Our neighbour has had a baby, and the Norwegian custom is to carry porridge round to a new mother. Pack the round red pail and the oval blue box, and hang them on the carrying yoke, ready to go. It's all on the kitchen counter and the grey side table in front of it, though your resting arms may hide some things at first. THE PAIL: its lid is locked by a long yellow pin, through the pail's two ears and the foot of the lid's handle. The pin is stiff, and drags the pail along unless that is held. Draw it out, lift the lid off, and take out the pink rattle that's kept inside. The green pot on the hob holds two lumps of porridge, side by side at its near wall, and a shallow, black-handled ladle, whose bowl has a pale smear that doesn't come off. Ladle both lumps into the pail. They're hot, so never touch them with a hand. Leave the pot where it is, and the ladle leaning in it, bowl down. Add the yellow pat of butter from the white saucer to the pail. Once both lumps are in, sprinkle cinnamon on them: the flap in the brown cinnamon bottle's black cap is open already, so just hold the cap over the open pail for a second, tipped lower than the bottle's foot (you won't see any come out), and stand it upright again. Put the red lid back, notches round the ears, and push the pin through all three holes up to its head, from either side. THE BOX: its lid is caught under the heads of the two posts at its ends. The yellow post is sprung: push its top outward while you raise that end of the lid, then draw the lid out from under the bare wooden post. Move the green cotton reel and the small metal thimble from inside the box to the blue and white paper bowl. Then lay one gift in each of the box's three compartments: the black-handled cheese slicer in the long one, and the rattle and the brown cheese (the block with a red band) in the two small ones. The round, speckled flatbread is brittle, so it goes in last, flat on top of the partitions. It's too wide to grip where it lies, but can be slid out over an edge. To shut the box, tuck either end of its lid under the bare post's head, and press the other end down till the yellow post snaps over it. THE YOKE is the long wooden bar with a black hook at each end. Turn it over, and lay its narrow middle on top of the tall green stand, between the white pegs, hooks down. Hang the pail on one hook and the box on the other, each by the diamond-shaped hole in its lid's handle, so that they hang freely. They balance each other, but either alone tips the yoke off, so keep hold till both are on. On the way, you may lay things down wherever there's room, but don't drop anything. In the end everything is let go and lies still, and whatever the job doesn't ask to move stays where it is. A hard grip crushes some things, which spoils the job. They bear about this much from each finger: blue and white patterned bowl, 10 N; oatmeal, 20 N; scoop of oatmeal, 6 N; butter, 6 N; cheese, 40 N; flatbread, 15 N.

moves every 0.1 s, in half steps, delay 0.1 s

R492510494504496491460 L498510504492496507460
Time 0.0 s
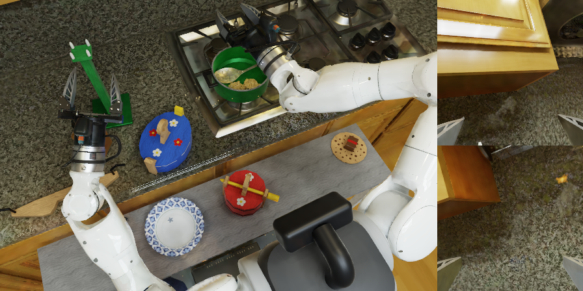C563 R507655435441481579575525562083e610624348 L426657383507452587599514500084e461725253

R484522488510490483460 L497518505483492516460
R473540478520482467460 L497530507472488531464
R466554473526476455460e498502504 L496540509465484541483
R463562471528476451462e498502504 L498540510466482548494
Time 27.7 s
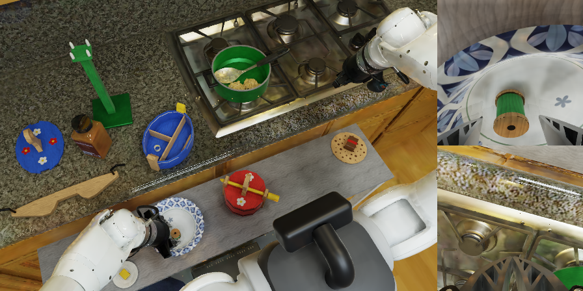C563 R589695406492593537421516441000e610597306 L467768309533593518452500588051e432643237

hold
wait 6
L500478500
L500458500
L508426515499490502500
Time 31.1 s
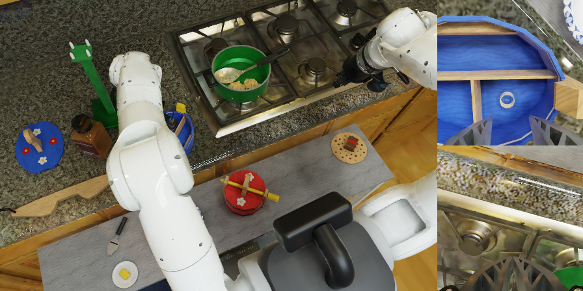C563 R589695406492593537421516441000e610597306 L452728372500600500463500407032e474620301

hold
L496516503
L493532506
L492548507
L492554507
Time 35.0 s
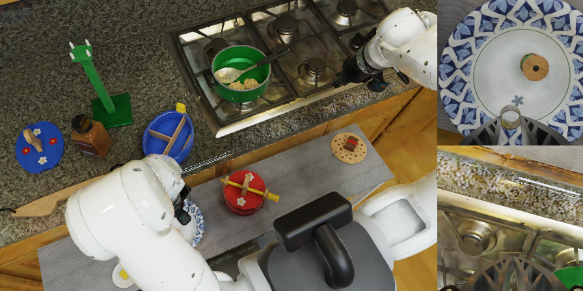C563 R589695406492593537421516441000e610597306 L466756321500600500428500431016e468608282

hold
hold
L499514502
L499528502
L500542500
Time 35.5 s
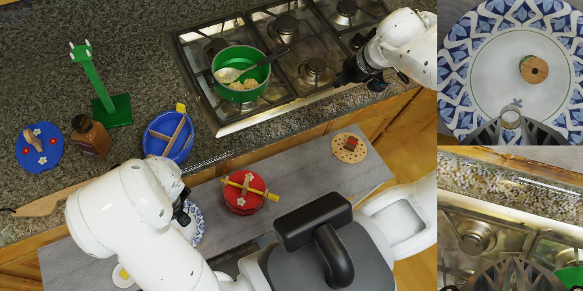C563 R589695406492593537421516441000e610597306 L465759320501600500428500431016e467610285

L500546500
L500546500
L500544500
L500532500
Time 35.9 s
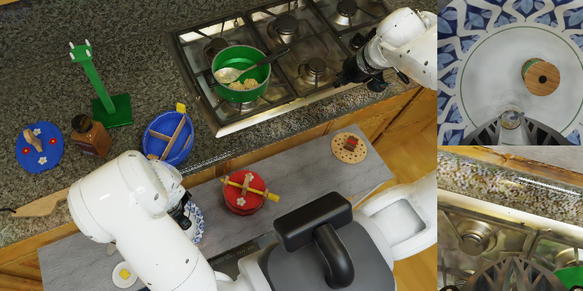C563 R589695406492593537421516441000e610597306 L465767320501600500428500431016e465615290

L502522501
L500510504
L500502504
L498500504502500501526
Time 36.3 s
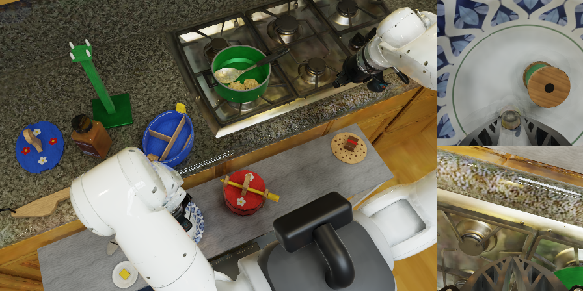C563 R589695406492593537421516441000e610597306 L465771320501600499428500431016e464618292

L499500502502500501526
L500500500500500500517
hold
hold
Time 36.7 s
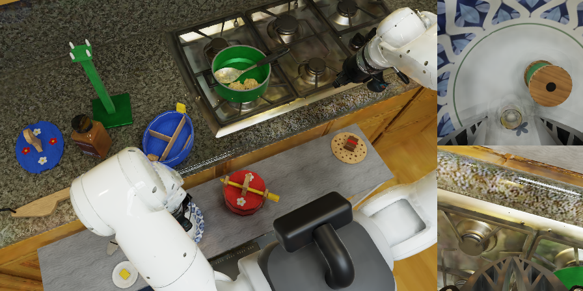C563 R589695406492593537421516441000e610597306 L465771320501600500428500431041e464618292

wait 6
L500478500
L500456500
L483434499504512502500
L465422494505524503500
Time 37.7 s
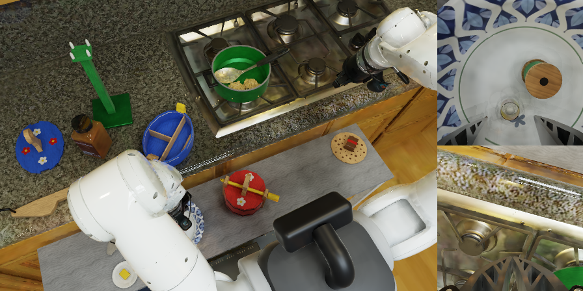C563 R589695406492593537421516441000e610597306 L465766320500600500426500432041e464614288

L435432487510540502500
L413446483514554502500
L405468472513558502491
L403480472513558502491
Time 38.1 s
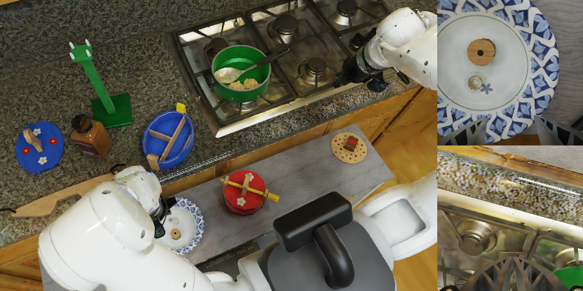C563 R589695406492593537421516441000e610597306 L449753316500600508405502468038e460608270

L402494473513558502495
L399504474513558502500
L406512475513554502500
L410518475512550503500
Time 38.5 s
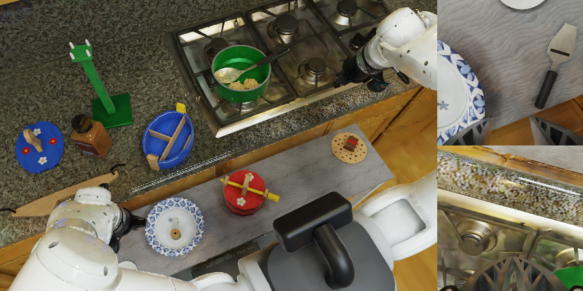C563 R589695406492593537421516441000e610597306 L432753312503599515400502508033e452611259

L434516480508536502500
L457514484504522502500
L479506492502510501500
L495502496
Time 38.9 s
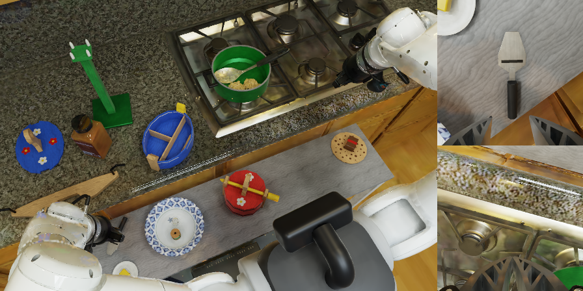C563 R589695406492593537421516441000e610597306 L420755309506598520405499532033e447616257

hold
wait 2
L500518504
L497534507
L499548511
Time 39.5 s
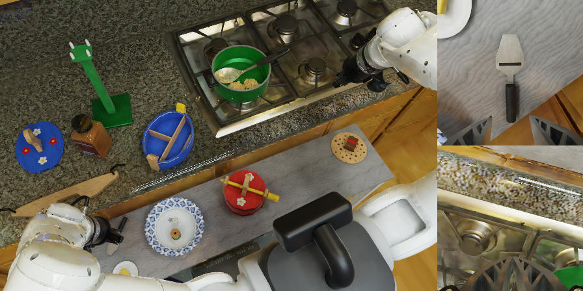C563 R589695406492593537421516441000e610597306 L420758309506598520405500532033e445617258

L501554512
L506552512
L504548511
L503534508
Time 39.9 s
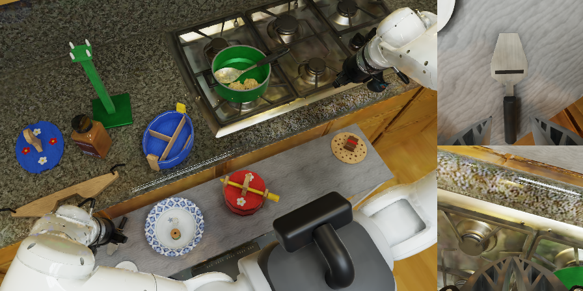C563 R589695406492593537421516441000e610597306 L420768311506598520405499532033e441624261

L502524505
L500510504500498500475
L501504503500498500475
L499500502500500500486
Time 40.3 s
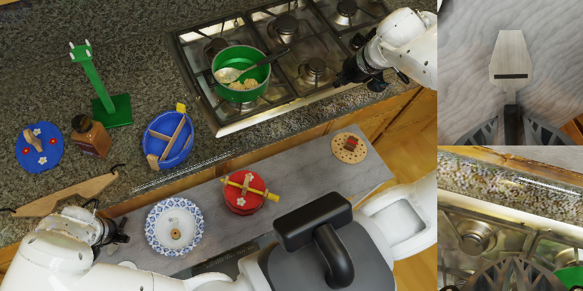C563 R589695406492593537421516441000e610597306 L420772312506598520405500532017e439627263

L500500500500500500495
L500500500500500500495
L500500500500500500495
hold
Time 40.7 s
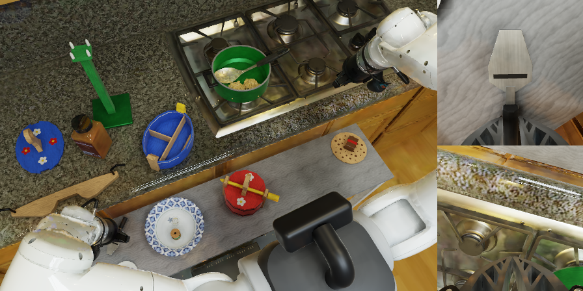C563 R589695406492593537421516441000e610597306 L420772312506598520405500532013e439627263

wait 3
L502478501
L502458501
L521424508
L541404511
L572400521
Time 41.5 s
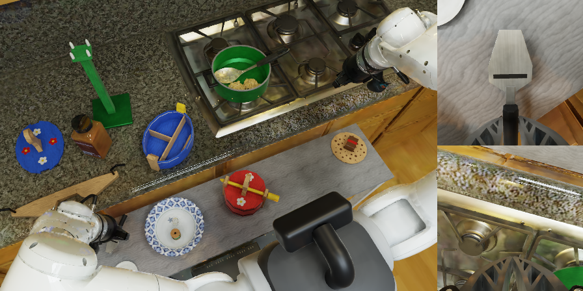C563 R589695406492593537421516441000e610597306 L423762313506598519405500531013e444620260

L591404523
L599410538500504500490
L597414553502506501490
L594422569502506501490
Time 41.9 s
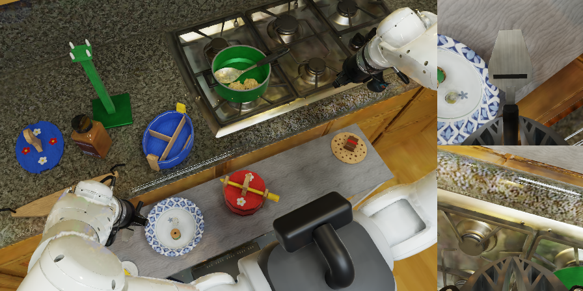C563 R589695406492593537421516441000e610597306 L441743319506598519405500531013e457606257

L589426578
L582434592502506501490
L578440601502508501490
L567454611502506501490
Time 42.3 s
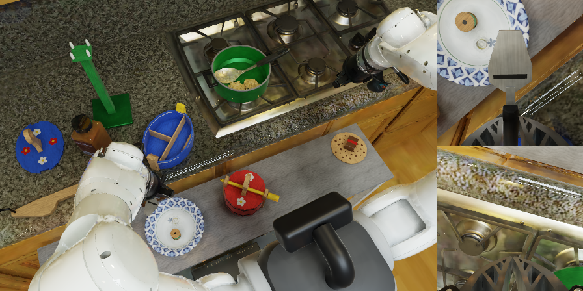C563 R589695406492593537421516441000e610597306 L458729335507598519406500533013e467601261

L558464620
L542480631500504500490
L532492637500506500490
L517506623
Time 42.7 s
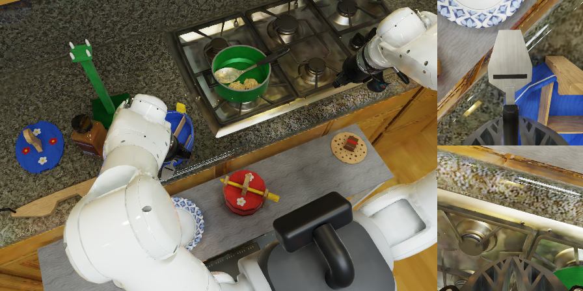C563 R589695406492593537421516441000e610597306 L469723362507598519407500536013e472604279

L508514610
L501514578
L500510551
L500504524
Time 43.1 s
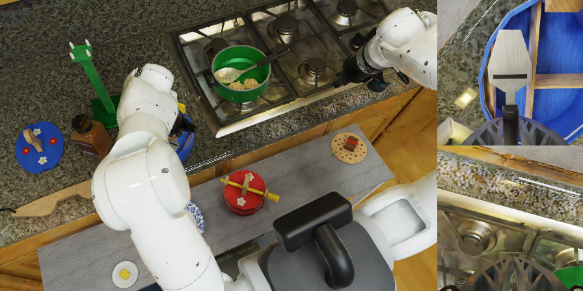C563 R589695406492593537421516441000e610597306 L470725378508598519407500536013e474611292

L501502507
hold
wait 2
L503518499498502504490
L502534496495500506490
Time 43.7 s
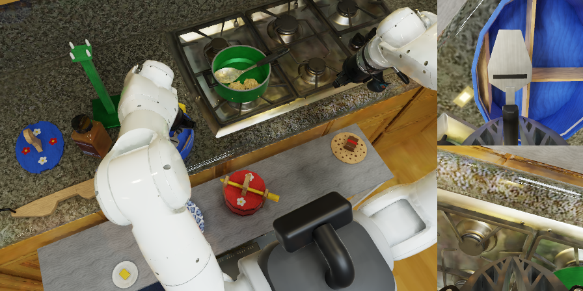C563 R589695406492593537421516441000e610597306 L469726380506598519407499537013e474614294

L504546497496498505490
L501550498
L501550498
L502548496
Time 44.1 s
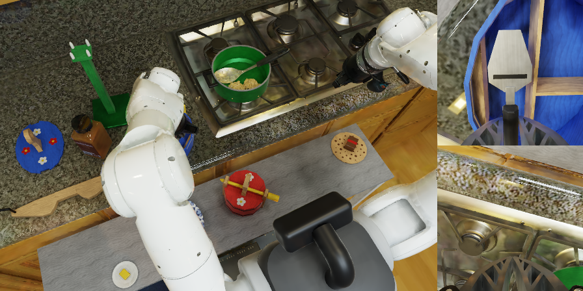C563 R589695406492593537421516441000e610597306 L470734380504598518407498536013e474616297

L499536497
L499526497
L498514499
L500506500
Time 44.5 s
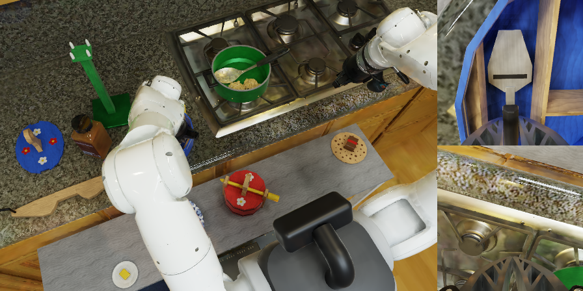C563 R589695406492593537421516441000e610597306 L470740380505598517407498536013e474619300

L499502502499500502514
L497502501499500502507
L497500501
hold
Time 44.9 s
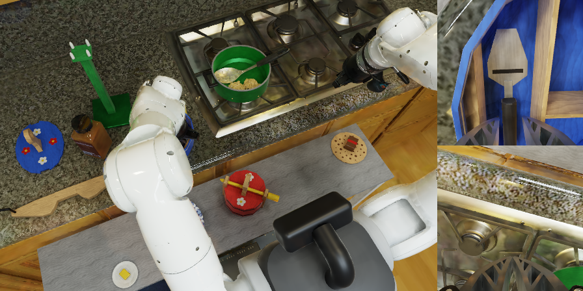C563 R589695406492593537421516441000e610597306 L470741380504598517407498536020e474619300

hold
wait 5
R507516494500510500540 L501482498
R516534490501518503540 L501462498
R534568476500534504540 L495432497
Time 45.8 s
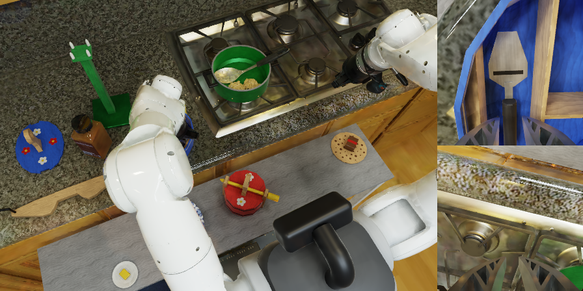C563 R590697406493592538418516445020e609597307 L470739379504599516407498536020e474618299

R547592467499548506521 L487416494503498499500
R556610456499556506508 L463420476505492503500
R559614455501560507500 L442436455506486505500
R561616451499560506500 L423444434506482505500
